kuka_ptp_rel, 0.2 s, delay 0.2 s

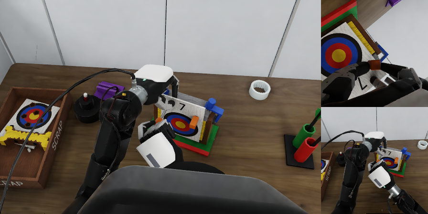R joints -12 -2 41 -4 -140 11 -11, 449 46 145, 97 4 -25, 13 78 61, 16, tips -5 125 180, -4 159 176, -14 122 115, -33 124 111, -52 128 109. L joints -33 -4 -3 -10 68 14 -65, 509 3 177, 4 -49 -87, 92 -32 22, 4, tips 9 134 173, 7 155 172, 17 123 114, 36 124 110, 55 128 108. Camera -3 21 815, 61 2 -79, 4 -100 0

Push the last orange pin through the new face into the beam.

R: PTP_REL {A1 -0.58, A2 -0.13, A3 -0.90, A4 0.65, A5 0.57, A6 -0.31, A7 -0.76}
R: GRIP(0.0)
L: GRIP(0.0)
